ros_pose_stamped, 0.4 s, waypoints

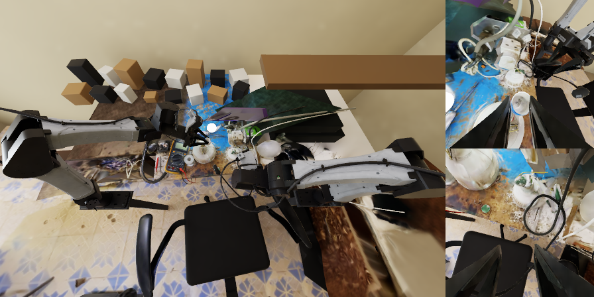R 97 -133 102, 45 21 -87, 41 -91 -1, 47. L 232 34 155, -6 -89 -46, -95 -9 30, 29. Camera -68 -34 657, 45 -2 -89, -1 -100 1
right_pose: {position: {x: 0.0967, y: -0.1332, z: 0.1020}, orientation: {x: -0.945, y: -0.202, z: -0.250, w: 0.056}}
right_gripper: {position: 0.0468}
left_pose: {position: {x: 0.2321, y: 0.0342, z: 0.1546}, orientation: {x: 0.681, y: -0.515, z: 0.284, w: 0.437}}
left_gripper: {position: 0.0290}

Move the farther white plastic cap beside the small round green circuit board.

right_pose: {position: {x: 0.0966, y: -0.1334, z: 0.1019}, orientation: {x: -0.945, y: -0.203, z: -0.250, w: 0.056}}
right_gripper: {position: 0.0473}
left_pose: {position: {x: 0.1540, y: -0.0002, z: 0.0665}, orientation: {x: 0.777, y: -0.431, z: 0.310, w: 0.340}}
left_gripper: {position: 0.0000}
